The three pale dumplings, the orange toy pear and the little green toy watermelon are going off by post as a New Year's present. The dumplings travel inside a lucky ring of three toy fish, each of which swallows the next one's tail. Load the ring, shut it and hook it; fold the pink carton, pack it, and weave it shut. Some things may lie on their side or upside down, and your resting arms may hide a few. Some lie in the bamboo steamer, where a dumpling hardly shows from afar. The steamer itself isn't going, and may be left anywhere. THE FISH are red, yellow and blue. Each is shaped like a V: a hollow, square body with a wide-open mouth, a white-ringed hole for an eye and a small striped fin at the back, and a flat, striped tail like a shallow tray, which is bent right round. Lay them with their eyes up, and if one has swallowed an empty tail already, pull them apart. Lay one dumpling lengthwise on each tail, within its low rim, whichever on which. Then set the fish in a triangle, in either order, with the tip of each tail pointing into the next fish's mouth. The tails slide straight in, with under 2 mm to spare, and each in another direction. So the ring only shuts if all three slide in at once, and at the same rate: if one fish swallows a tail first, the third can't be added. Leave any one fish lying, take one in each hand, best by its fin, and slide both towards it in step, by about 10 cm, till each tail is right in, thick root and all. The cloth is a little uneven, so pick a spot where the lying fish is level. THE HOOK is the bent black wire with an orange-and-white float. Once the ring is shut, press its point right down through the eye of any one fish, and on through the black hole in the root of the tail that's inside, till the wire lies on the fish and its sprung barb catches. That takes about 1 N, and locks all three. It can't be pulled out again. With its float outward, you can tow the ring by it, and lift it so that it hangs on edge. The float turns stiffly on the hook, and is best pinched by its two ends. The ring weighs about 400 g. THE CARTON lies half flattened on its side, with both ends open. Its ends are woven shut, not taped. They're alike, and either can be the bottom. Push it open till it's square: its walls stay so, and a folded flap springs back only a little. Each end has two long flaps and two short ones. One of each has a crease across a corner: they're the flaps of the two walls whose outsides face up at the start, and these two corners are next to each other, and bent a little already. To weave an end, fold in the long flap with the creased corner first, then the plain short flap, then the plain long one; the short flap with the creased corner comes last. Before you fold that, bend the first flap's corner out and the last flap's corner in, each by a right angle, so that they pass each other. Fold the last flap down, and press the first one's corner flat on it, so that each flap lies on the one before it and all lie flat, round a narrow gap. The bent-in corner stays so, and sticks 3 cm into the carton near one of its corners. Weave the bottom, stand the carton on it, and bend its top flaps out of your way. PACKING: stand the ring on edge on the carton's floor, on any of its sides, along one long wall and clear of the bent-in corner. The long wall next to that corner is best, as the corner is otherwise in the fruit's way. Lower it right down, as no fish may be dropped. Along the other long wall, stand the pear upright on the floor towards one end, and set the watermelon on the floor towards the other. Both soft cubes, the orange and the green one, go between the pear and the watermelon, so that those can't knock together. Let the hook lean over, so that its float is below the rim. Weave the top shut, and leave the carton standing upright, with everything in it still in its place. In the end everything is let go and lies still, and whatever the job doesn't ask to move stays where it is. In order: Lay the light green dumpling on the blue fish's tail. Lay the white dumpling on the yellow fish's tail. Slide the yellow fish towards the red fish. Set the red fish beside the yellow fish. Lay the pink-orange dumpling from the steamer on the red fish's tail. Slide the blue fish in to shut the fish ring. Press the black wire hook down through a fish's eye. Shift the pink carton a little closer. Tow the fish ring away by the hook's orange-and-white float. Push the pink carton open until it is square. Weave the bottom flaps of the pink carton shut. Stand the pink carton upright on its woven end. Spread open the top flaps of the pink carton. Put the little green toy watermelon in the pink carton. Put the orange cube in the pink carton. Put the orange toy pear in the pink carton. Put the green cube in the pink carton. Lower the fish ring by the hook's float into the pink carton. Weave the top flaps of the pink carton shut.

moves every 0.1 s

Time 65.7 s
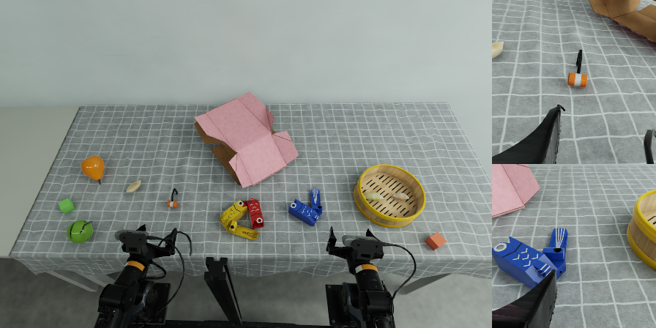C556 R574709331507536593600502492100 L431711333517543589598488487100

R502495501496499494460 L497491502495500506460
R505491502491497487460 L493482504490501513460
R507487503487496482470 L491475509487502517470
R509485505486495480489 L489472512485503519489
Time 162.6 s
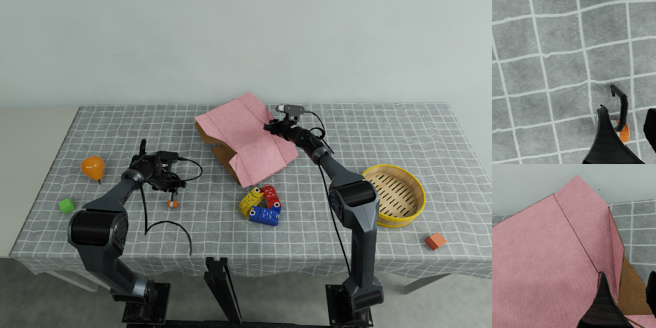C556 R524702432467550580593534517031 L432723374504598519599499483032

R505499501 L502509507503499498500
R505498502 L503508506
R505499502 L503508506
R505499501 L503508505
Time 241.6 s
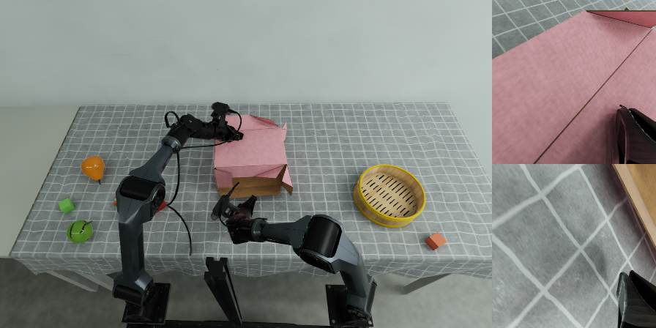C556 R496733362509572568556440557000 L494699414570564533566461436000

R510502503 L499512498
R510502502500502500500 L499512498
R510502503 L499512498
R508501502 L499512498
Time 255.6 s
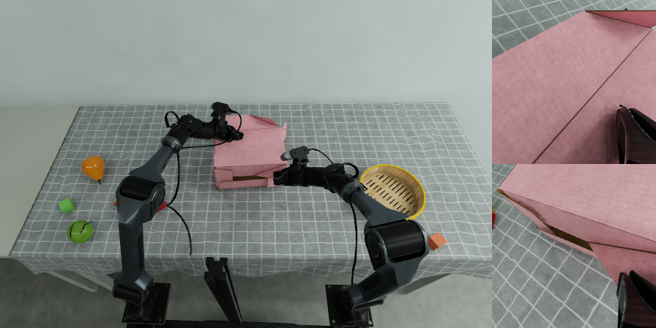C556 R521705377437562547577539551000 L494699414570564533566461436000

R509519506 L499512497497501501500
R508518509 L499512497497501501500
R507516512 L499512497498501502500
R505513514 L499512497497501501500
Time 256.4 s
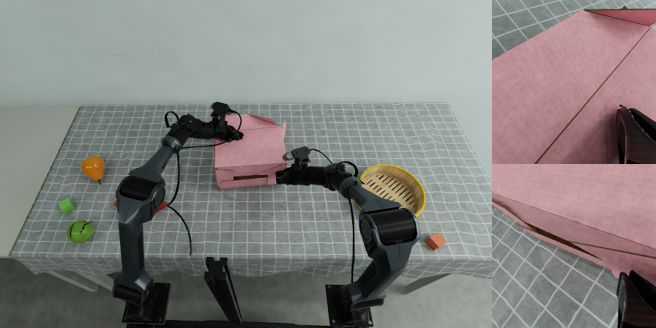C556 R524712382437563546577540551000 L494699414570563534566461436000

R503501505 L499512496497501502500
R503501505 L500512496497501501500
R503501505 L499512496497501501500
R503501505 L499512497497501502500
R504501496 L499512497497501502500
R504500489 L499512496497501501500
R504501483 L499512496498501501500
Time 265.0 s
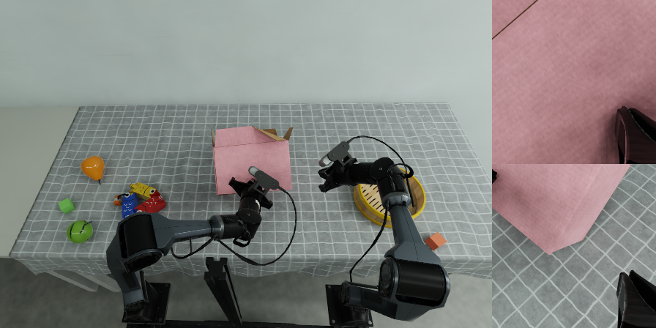C556 R555690369455573552576500565000 L503704367505555583581546464000

L504532470494498497500
L505525473496497497500
L509508474499497494500
L509500474500497493500
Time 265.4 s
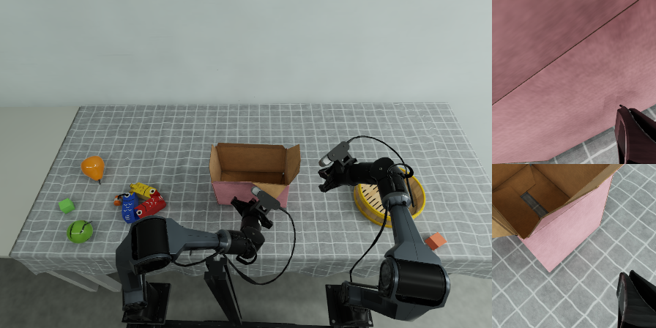C556 R555690369455573552576500565000 L503717358503560580580546462000

L508501475500497494500
L507504476500497494500
L506506477500497494500
L505506478500497494500
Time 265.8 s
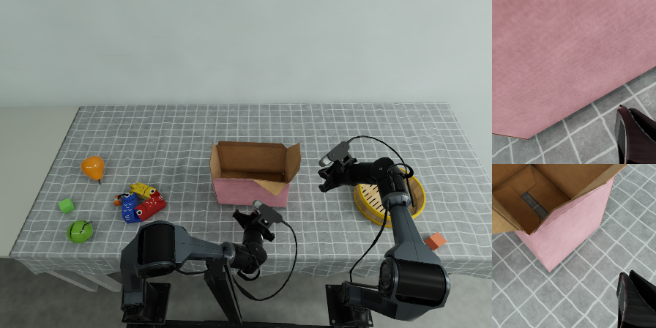C556 R555690369455573552576500565000 L504722350503560580580546462000

L505489482500497494500
L505472485501497494500
L504460486501497494500
L505452486500497494500
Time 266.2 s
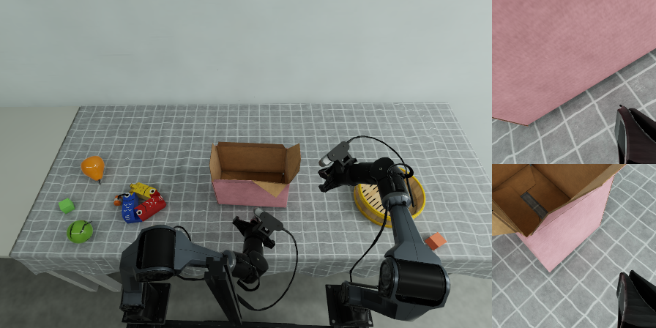C556 R555690369455573552576500565000 L504720345502559581580548463000

L506459490500497493500
L505470494499498493500
L504479497499498493500
L504481498499498493500
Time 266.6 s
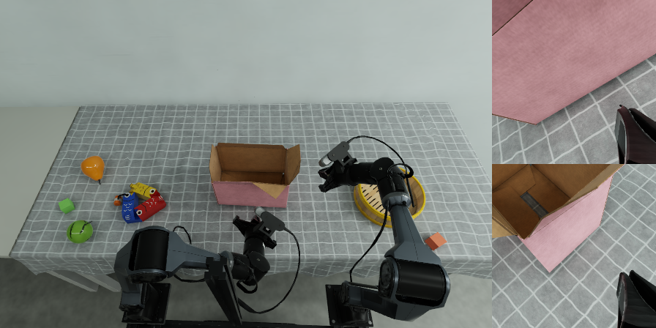C556 R555690369455573552576500565000 L505716343502559581580548463000

L505481499499498493500
L505481499499498493500
L505481499499498493500
L504481499499498493500
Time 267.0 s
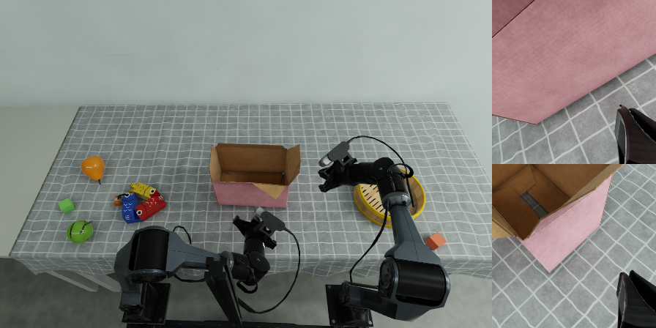C556 R555690369455573552576500565000 L505716343502559581579548463000

L504481499499498492500
L504481499499498492500
L505482499499498492500
L504482499499498493500
L504482499499498493500
L505482499499498493500
L504482499499498493500
L504482499499498493500
L505482499500498492500
L505482499500498492500
L504482499499498492500
L504482499499498492500
L505482499499498493500
L505482499499498493500
L505482499500498493500
L505482499500498492500
L504482499499498492500
L504482499499498492500
L504483499499498493500
L505483499499498493500
L505482499500498492500
R494478502506500495500 L500459498498503497540
R488457505512500491500 L495435496496508502540
R473447510514499488500 L488427497496512506540
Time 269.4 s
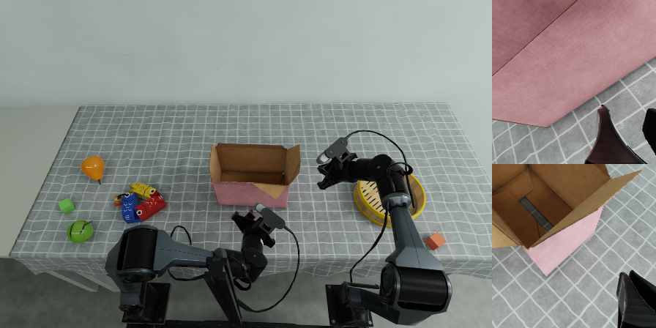C556 R552683369459572556574491566000 L504707342504561579574551457037

R463449514514498488500 L483431498495514507534
R459467517510499491500 L482446499496513506520
R459483517506500493500 L484455500496511505508
R458495518504500494500 L485460500497510504500
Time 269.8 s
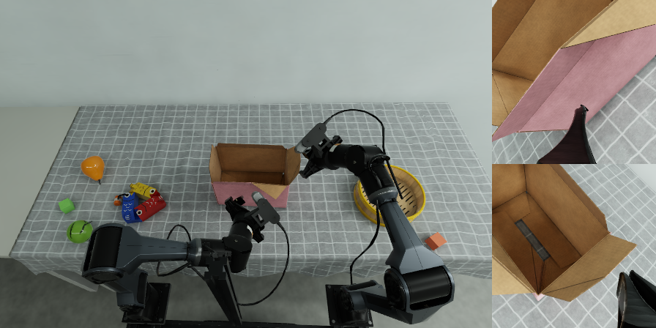C556 R539671374465570562571476567000 L498694342507564576559559445064

R472500514502500496500 L490468500497506500500
R471505513502500496500 L490469500497506500500
R467509514502500496500 L490469501497507500500
R459513515502500495500 L488466502497509502500
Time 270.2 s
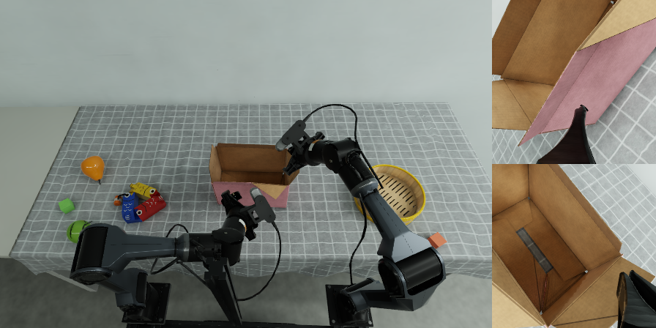C556 R529672377468571562569472567000 L495690343508566574547563438064

R470510512501500496500 L491470501498507499500
R472515510501500496500 L491472501498507500500
R471519508501500495500 L490473502498507501500
R468522508501500495500 L490473502498508502500
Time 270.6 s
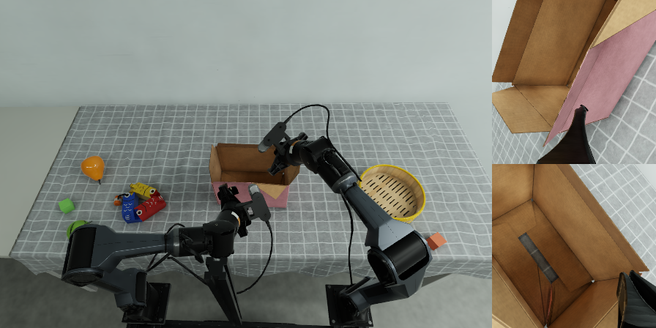C556 R520678380473574562567469567000 L492686344508568572535566434064

R472519507501500496500 L491474502498506500500
R482511506 L490475504498509503500
R490504504 L488475506497511506500
R494500503 L491477504498509503500
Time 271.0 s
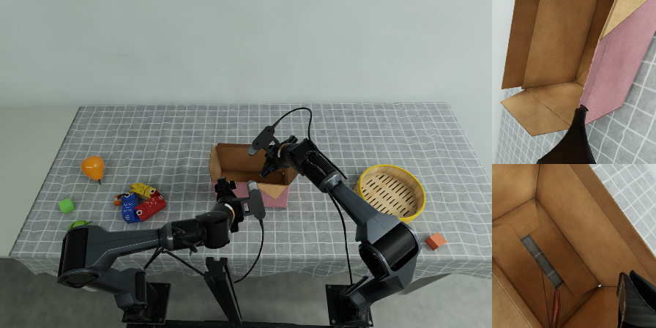C556 R516682381476575562567467567000 L488684347506571570520568429064

R494500503 L493479505498509503500
R494500503 L494481506498508503500
R494500502 L495481506497508503500
R494500502 L496483505497507502500
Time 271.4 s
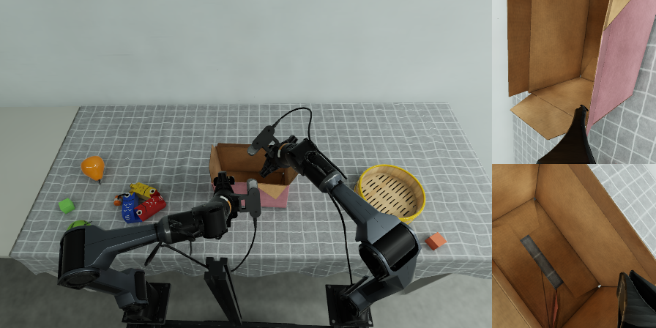C556 R516681381476575562567467566000 L486684349504574568505567426064

R494500502 L498485505498506502500
R495501503 L499488505498506502500
R495501503 L500489505498505502500
R495500502 L501489504498505501500
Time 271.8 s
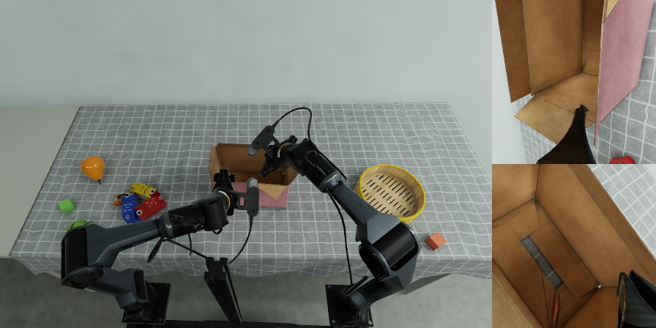C556 R516681381476575562567467566000 L484685352501575566494566425064

R495501502 L502487502498503498500
R495501502 L503485500499501495500
R495501502 L503484499500500493500
R495501502 L503484499500500493500
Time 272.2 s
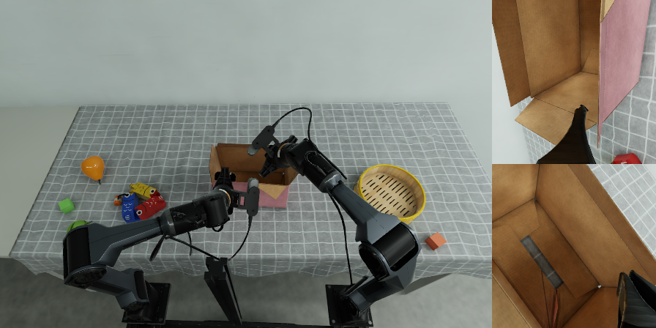C556 R516681381476574562567467566000 L484685352500576565490564424064

R495501502 L503484498500500493500
R496501502 L503484498500500493500
R497502501 L504484498500500493500
R498502501 L504484498500500493500
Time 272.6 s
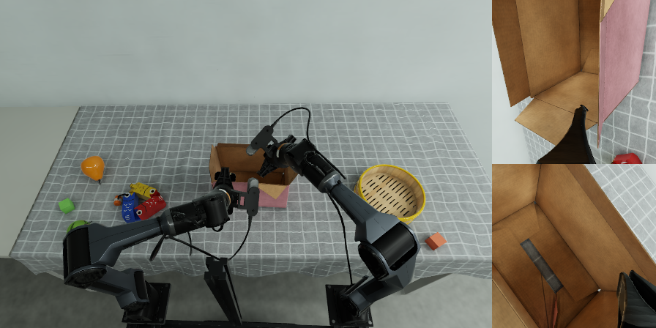C556 R515681381475574563567466566000 L484685352500576565490564424064

L504484498500500493500
L503484498500499493500
L503484499500499493500
L502486499500500494500
L501488499500500495500
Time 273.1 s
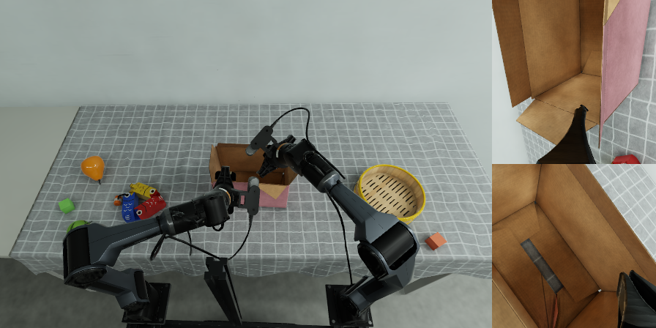C556 R514682381475574563566466567000 L484684352501577564491564424064

L501488499501500495500
L502488498501500495500
L502488499501500494500
L501488499501499494500
L501488499501499495500
L501488499501499494500
L501488499501499494500
L501488499501499495500
L501488499501499495500
L501495505501499494500
L502501510502498493500
L502503511502498493500
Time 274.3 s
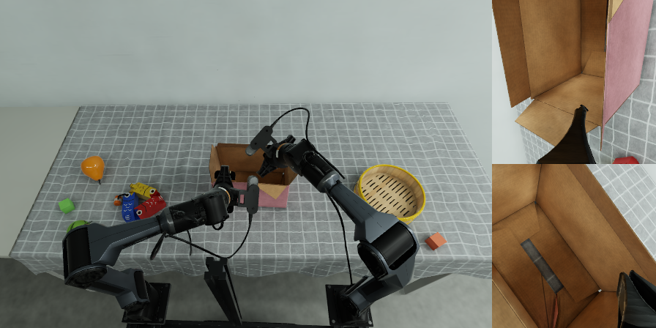C556 R514682381475574563566466567000 L484686354501577564493564424064

L503504511502499494500
L504503510502500495500
L504502509501500495500
L504501508501500495500
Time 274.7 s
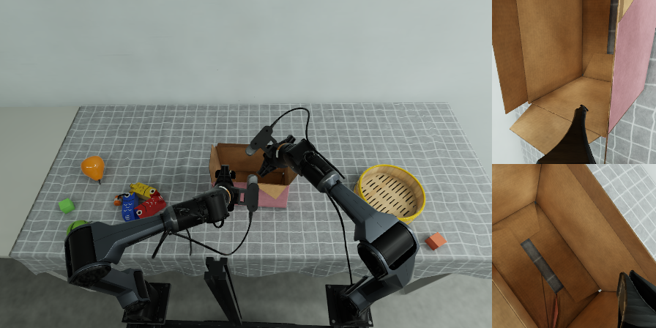C556 R514682381475574563566466567000 L484689357502576565494565424064

L504499506501500496500
L504499505501500496500
L504499506501500496500
L504498505501500495500
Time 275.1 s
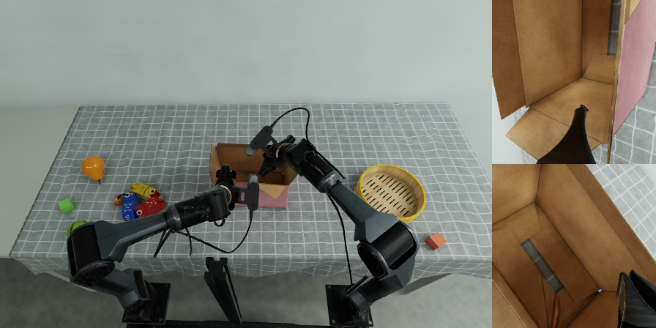C556 R514682381475574563566466567000 L484691358502577564494564424064

L503497504502500495460
L503495502502500496460
L503494501502500496460
L503493501501500496469
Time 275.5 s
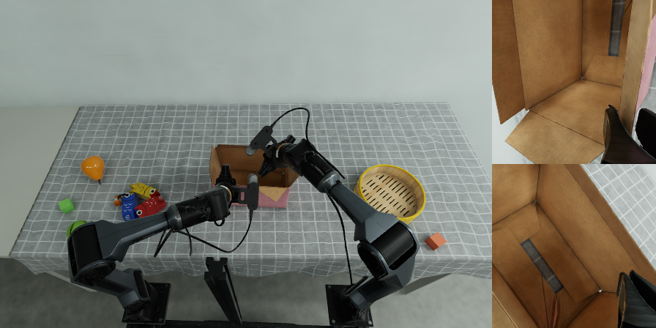C556 R514682381475574563566466567000 L484692359502576565494565424011

L503493501501500496482
L503493501501500496500
L503492500501500495500
L503492500501500495500
L504492500501500495498
L504492500501500495498
L504492500501500495498
L503492500501500495498
L503492500501500496498
L503493500501500496498
L503493500501500496498
R502510500 L503492500501500496498
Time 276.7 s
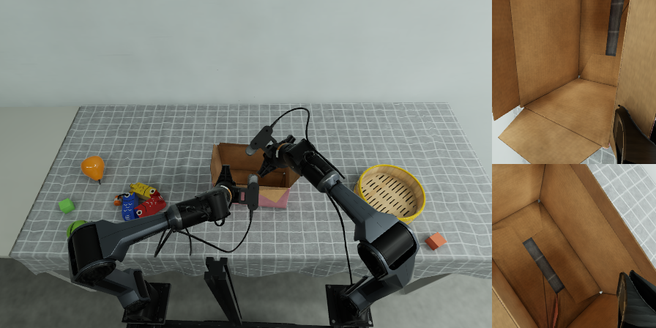C556 R514682381475574563566466567000 L484692359502576565494565424003

R503521499 L503492500501500496498
R503523505 L503493500501500496498
R504519511 L503493501501500496498
R505509519 L503493501501500496498
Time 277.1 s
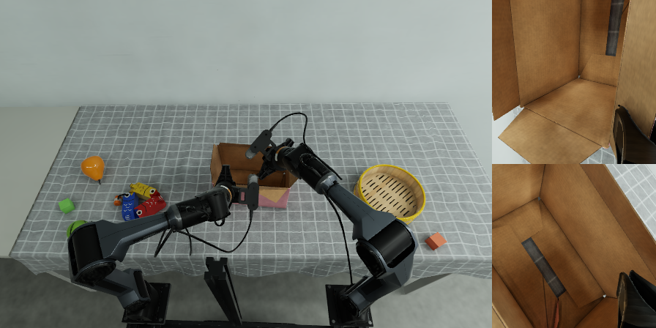C556 R514687383475573563566466567000 L484692359502576565494565424003

R506504523 L503493500501500496498
R504496525 L503493499507500496498
R503491525 L503494497514500495498
R504494525 L502494496519500495498
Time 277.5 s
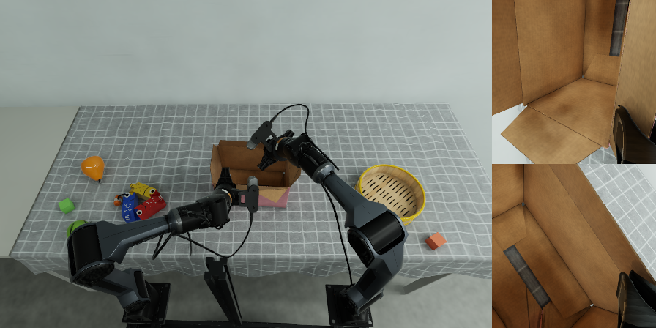C556 R515686392475573563566465567000 L484693359502571570495570429003

R504497525 L502493496522501495498
R504503527 L502493495522502495498
R504507528 L503493495522502495498
R504506519 L503493494522502496498
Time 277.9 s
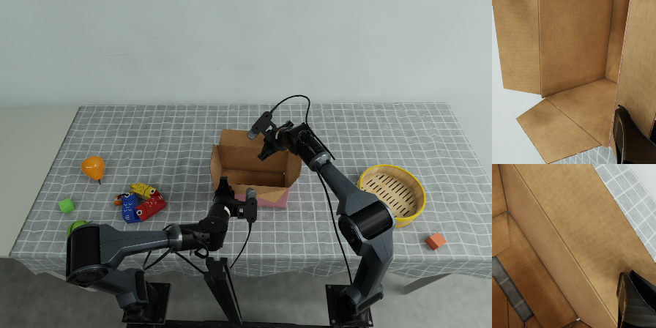C556 R515687400475573563566465567000 L484694358504553585497585447003

R504504509 L504493493522502496498
R504493499 L504492496512502496498
R505485495 L504491498502501497498
R505482493 L504490499496501498498
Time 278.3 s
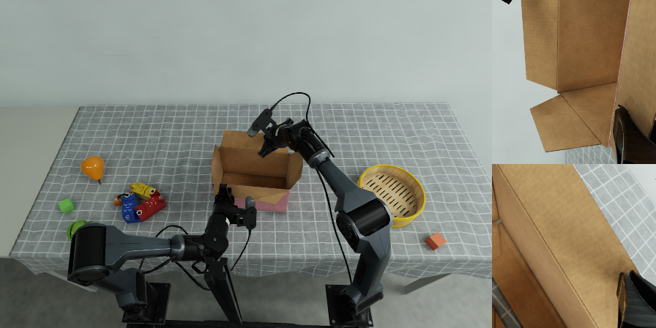C556 R516686402475574563566465567000 L484695357506543590497590457003

R505485493 L503490500496501498498
R504485492 L502490500496501497498
R503485492 L502491500496500497498
R503485492 L502490500496500497498
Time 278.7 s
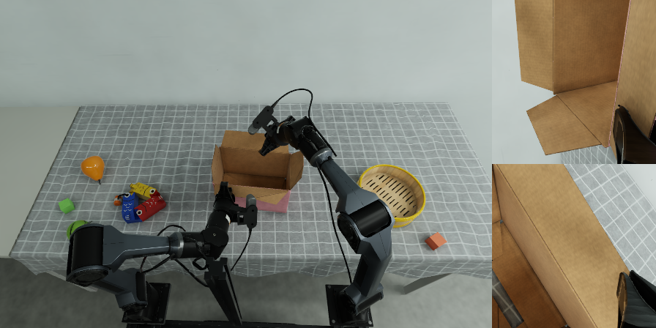C556 R516682400475574563566465567000 L485694357506547588496588453003

R503486492 L502490500496500497498
R502486493 L502490499496501497498
R502487493 L502490499496501497498
R501487493 L502490499497501497498
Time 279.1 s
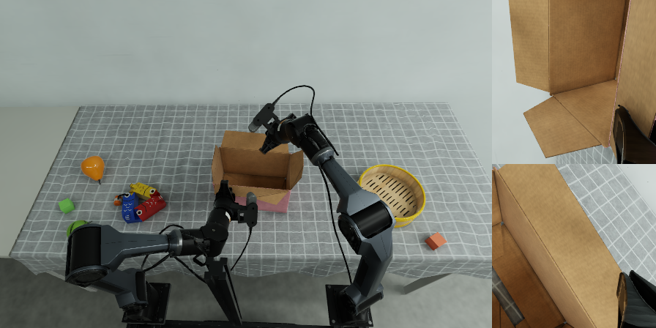C556 R517679400475574563566465567000 L485694357506551586496586449003

R501491493 L502490500498500497498
R501493494 L502490500499500497498
R501495495 L501490500500500497498
R502495495 L501490500500500497498
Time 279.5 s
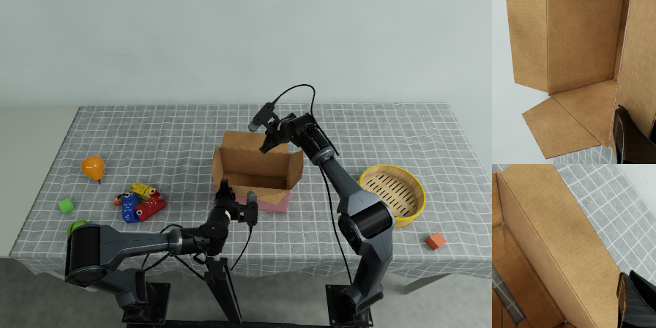C556 R517678399475574563566466567000 L485694357505552585496585448003

R502495495 L501490500500500497498
R502495495 L501490500500501497498
R501495496 L502490500500501497498
R501496496 L502490500500501497498
R501497496 L501490500501500497498
